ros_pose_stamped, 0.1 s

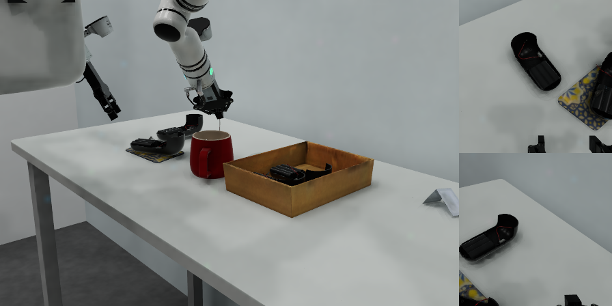R 466 59 103, 64 35 -69, 64 -74 22, 0. L 348 328 84, 37 -29 -88, -61 -80 0, 62. Camera -302 -812 362, 65 71 -29, 74 -68 0
right_pose: {position: {x: 0.4660, y: 0.0595, z: 0.1033}, orientation: {x: -0.845, y: -0.360, z: -0.394, w: 0.039}}
right_gripper: {position: 0.0002}
left_pose: {position: {x: 0.3475, y: 0.3280, z: 0.0840}, orientation: {x: 0.919, y: -0.310, z: 0.230, w: 0.078}}
left_gripper: {position: 0.0617}

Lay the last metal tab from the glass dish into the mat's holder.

right_pose: {position: {x: 0.4498, y: 0.0804, z: 0.1043}, orientation: {x: -0.811, y: -0.423, z: -0.399, w: 0.060}}
right_gripper: {position: 0.0000}
left_pose: {position: {x: 0.3475, y: 0.3279, z: 0.0841}, orientation: {x: 0.919, y: -0.310, z: 0.229, w: 0.077}}
left_gripper: {position: 0.0620}
